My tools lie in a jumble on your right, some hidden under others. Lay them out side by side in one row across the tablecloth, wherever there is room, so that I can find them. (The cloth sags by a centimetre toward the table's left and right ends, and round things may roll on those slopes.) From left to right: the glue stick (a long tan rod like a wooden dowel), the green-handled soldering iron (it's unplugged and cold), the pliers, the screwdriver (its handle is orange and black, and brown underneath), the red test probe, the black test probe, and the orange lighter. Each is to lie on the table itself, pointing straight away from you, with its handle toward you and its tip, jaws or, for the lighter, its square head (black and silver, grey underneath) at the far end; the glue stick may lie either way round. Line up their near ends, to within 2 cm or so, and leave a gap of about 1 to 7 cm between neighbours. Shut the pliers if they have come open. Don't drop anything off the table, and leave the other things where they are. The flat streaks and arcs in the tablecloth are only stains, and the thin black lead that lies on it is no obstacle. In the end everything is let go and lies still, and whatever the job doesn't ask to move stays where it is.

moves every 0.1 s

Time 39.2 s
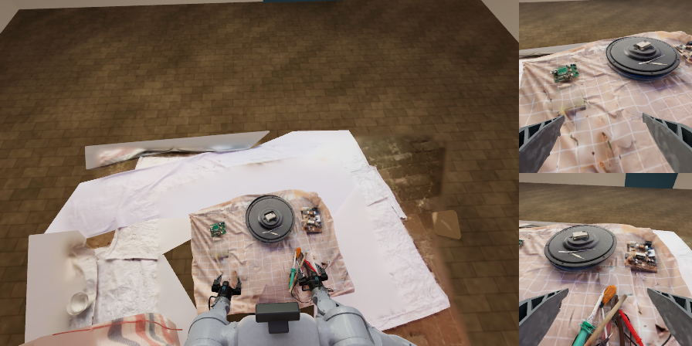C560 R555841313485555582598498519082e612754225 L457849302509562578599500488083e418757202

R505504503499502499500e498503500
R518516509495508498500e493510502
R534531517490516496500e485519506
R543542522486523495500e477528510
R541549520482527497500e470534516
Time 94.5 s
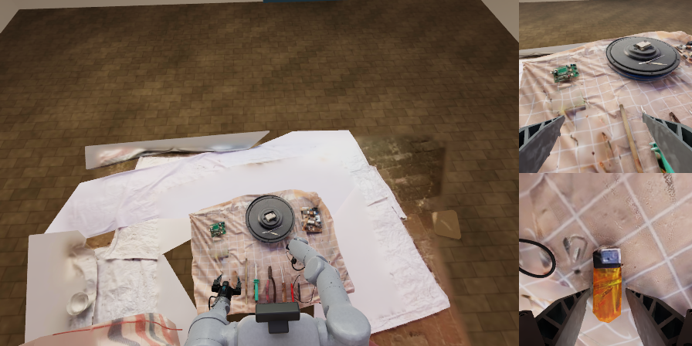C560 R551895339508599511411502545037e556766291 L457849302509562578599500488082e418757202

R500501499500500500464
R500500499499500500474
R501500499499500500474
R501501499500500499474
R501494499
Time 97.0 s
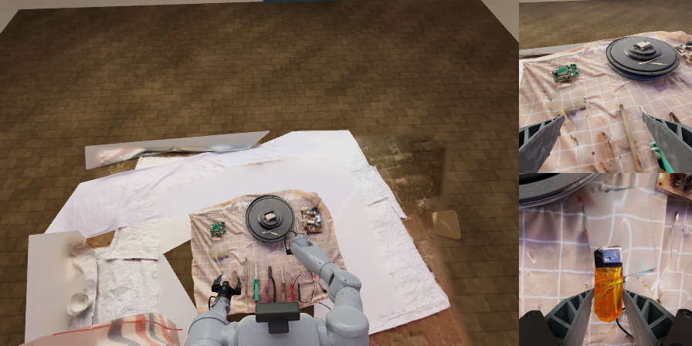C560 R551884338508599511597490521028e577771278 L457849302509562578599500488082e418757202

R501501499
R502502499
R502501499
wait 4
R503504489499501501490e506501495
R509513460496504503490e519503480
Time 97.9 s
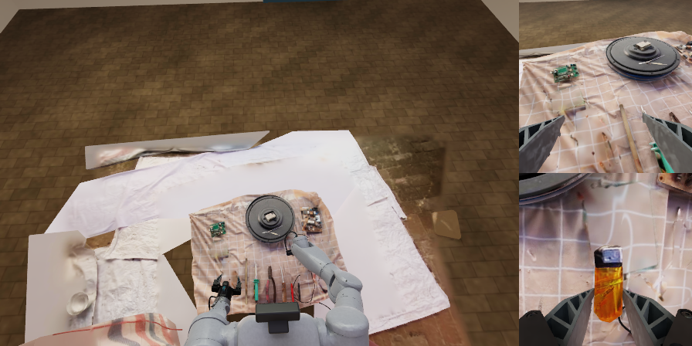C560 R551884337507599510598491520028e578771278 L457849302509562578599500488082e418757202

R517521422492506505490e534503463
R523522391488508505490e545498451
R525514380485509504490e546491449
R521505391486507503490e539487456
R515499427491504502490e526488471
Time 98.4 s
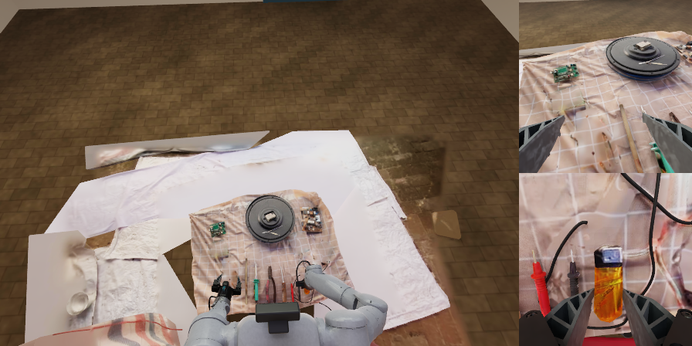C560 R560891291499600491600501506028e597769258 L457849302509562578599500488082e418757202

R508499466495501501490e512494487
R503499492
hold
hold
hold
R499504500
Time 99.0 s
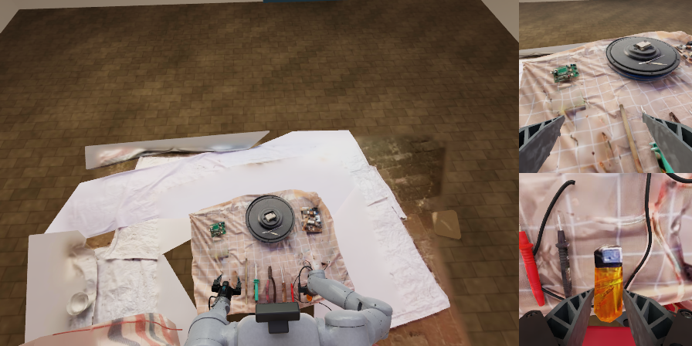C560 R562891283498599487600502505028e600768255 L457849302509562578599500488082e418757202

R499507500
R499508500
R498507501
R498506502
R498505502
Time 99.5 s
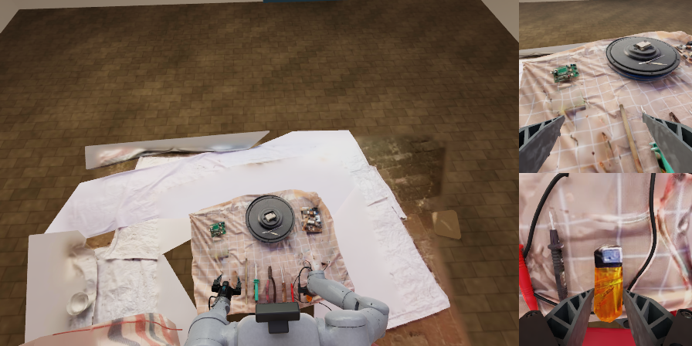C560 R562894283498599487600502505028e598769255 L457849302509562578599500488082e418757202

R498503502501500500514
R499501501501500500512
R499501500500500500510
hold
hold
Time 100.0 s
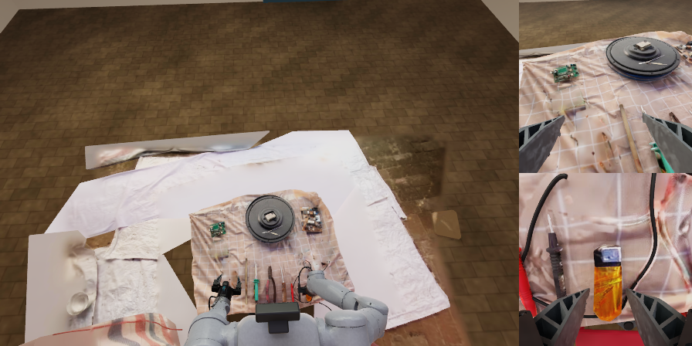C560 R562895283498599487600502504038e598769255 L457849302509562578599500488082e418757202

hold
R499492501
R500485502
R502481502
R503482500
R502481500500500500522
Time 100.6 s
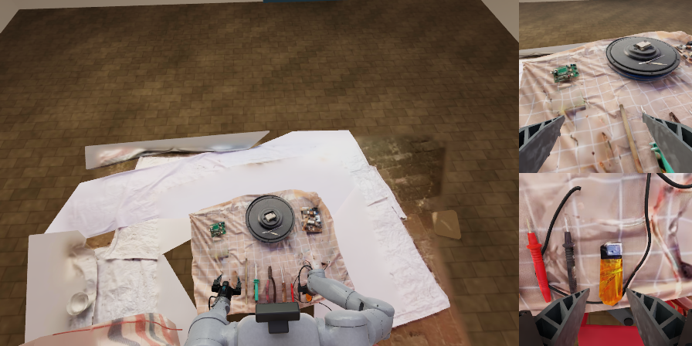C560 R561887283498599487600503505043e602767254 L457849302509562578599500488082e418757202

R502481500500500500522
R503489500500500499512
R503497500
hold
hold
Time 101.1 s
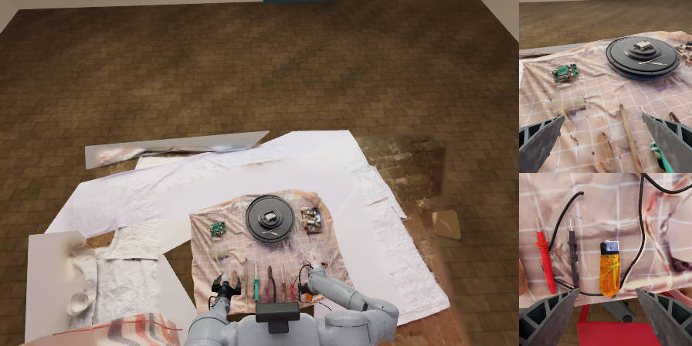C560 R562884284499599487600502505059e605764253 L457849302509562578599500488082e418757202

hold
R503498499501501502500e504497497
R507493497502503505500e512490490
R514485495503505509500e521481482
R521477495504505512500e527472477
R525468497505503513500e530463476
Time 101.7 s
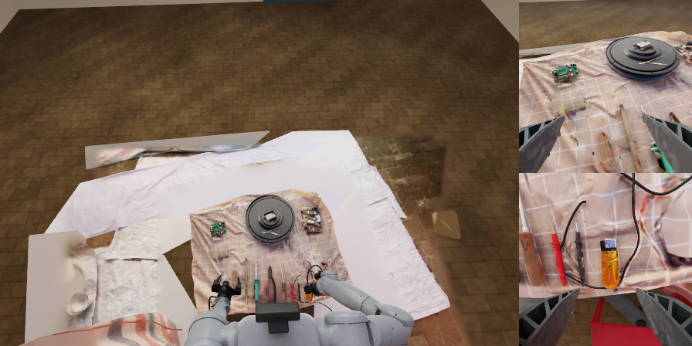C560 R564878283484598492599516500059e611758248 L457849302509562578599500488082e418757202

R525462499506500512500e529459480
R520460500506498511500e525459486
R514465499505497508500e519465492
R509477499503497505500e511477496
R504491498e504490499
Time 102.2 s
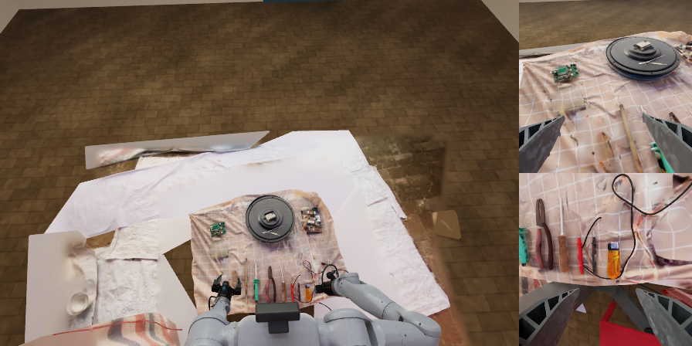C560 R571861284465594499594535504059e622741242 L457849302509562578599500488082e418757202

R502498499
hold
hold
hold
hold
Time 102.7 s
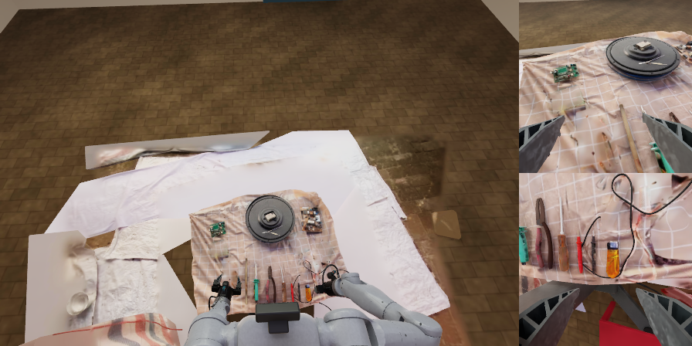C560 R571860284465594499594535504059e622741242 L457849302509562578599500488082e418757202

hold
hold
hold
hold
hold
